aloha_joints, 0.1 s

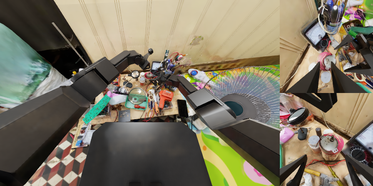R joints -33 17 32 -50 -20 38 9, 676 -91 119, 55 70 -46, 78 -62 -1, 85. L joints 56 -5 -56 43 42 -30 -41, 720 -40 201, 33 -57 -75, -86 -50 1, 24. Torso joints 327. Base. Camera 217 23 646, 50 0 -87, 0 -100 0
[0.976, -0.094, -0.969, 0.745, 0.735, -0.527, -0.711, 0.24, -0.581, 0.297, 0.562, -0.879, -0.346, 0.661, 0.156, 0.85, 0.327, 0.000, 0.000, 0.000]

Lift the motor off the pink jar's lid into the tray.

[0.983, -0.083, -0.975, 0.709, 0.728, -0.536, -0.693, 0.24, -0.594, 0.287, 0.562, -0.840, -0.320, 0.647, 0.096, 0.88, 0.327, 0.000, 0.000, -0.001]
